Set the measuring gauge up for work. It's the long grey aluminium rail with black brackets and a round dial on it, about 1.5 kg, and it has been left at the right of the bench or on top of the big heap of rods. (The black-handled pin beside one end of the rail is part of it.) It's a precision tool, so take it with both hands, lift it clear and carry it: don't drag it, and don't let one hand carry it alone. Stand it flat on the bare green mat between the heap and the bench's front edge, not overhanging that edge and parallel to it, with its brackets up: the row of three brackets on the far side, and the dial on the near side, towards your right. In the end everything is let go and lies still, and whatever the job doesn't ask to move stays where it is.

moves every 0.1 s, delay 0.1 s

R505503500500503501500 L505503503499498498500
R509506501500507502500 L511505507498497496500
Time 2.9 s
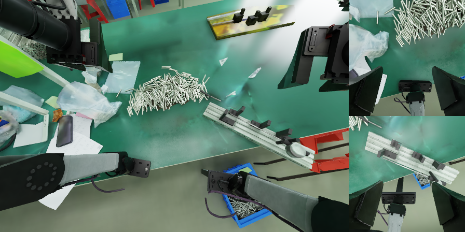C567 R575566293508589546599499484087 L437564315505587550599502486087

R516511501499512503500 L519510512497494493500
R520514502499516504500 L525513517496493491500
R525517503499520505500 L531516520495490489500
R528521503499523506500 L536517522495488488500
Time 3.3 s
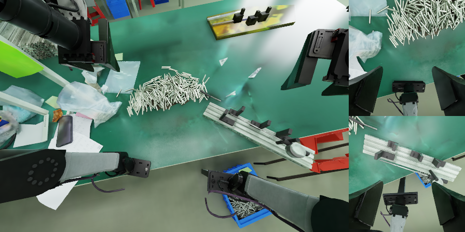C567 R580569292511589543596502472087 L443567318509588546599495491087

R521516504500518505500 L527512516496490491500
R521516502500518504500 L528512515496488491500
R524516502500520504500 L531513515495487490500
R521515500500517504500 L527511513496489491500
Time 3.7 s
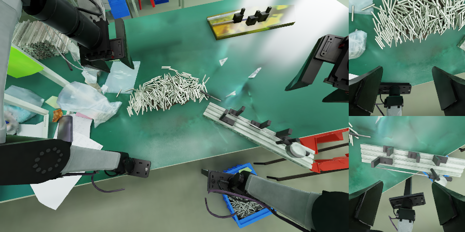C567 R587574292514590541589506455087 L453571322513590542599486500087

R524517499499519504500 L530515514495489491500
R525519498499520504500 L533517514494488491500
R522516498499518503500 L530514511495490492500
R524519496499519504500 L533516511494489492500
